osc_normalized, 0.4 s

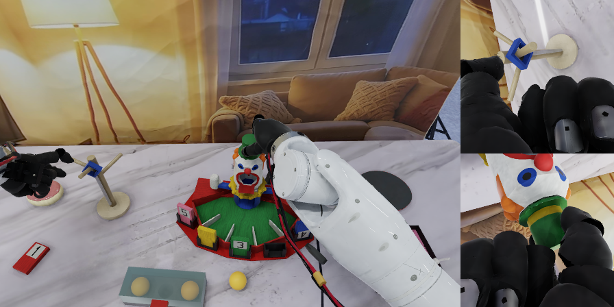R 593 -55 231, 32 57 -76, -87 49 0, 35, tips -60 -106 192, -47 -152 202, -50 -116 104, -25 -109 113, -14 -106 107. L 533 370 217, 67 -58 -46, 2 63 -77, 40, tips -27 111 211, -13 153 212, -23 116 122, -2 109 119, 11 106 111. Camera 82 -8 695, 72 1 -69, 0 -100 -1

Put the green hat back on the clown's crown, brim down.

[0.007, -0.001, 0.008, 0.003, -0.009, -0.001, 0.41, 0.000, 0.000, 0.000, 0.000, 0.000, 0.000, 0.000, 0.000, 0.000, 0.000, 0.000, 0.000, 0.000, 0.000, 0.000, 0.000, 0.000, 0.000, 0.000, 0.000, 0.000, 0.09, 0.000, 0.000, 0.000, 0.000, 0.000, 0.000, 0.000, 0.000, 0.000, 0.000, 0.000, 0.000, 0.000, 0.000, 0.000]
